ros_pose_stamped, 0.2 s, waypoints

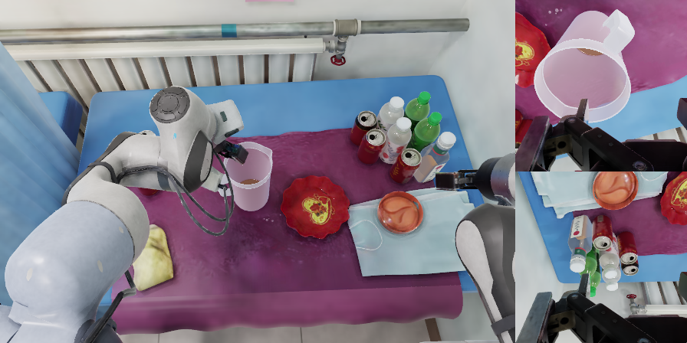R 346 -362 392, 46 1 -89, -1 100 1, 88. L 506 124 254, 26 -16 -95, 44 90 -3, 88. Camera 1 42 1142, 45 0 -89, -4 -100 -2
right_pose: {position: {x: 0.3465, y: -0.3618, z: 0.3925}, orientation: {x: -0.006, y: 0.972, z: 0.005, w: 0.234}}
right_gripper: {position: 0.0880}
left_pose: {position: {x: 0.5056, y: 0.1245, z: 0.2541}, orientation: {x: 0.222, y: 0.963, z: -0.050, w: 0.147}}
left_gripper: {position: 0.0880}

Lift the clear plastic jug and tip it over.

left_pose: {position: {x: 0.5056, y: 0.1245, z: 0.2540}, orientation: {x: 0.222, y: 0.963, z: -0.050, w: 0.147}}
left_gripper: {position: 0.0856}
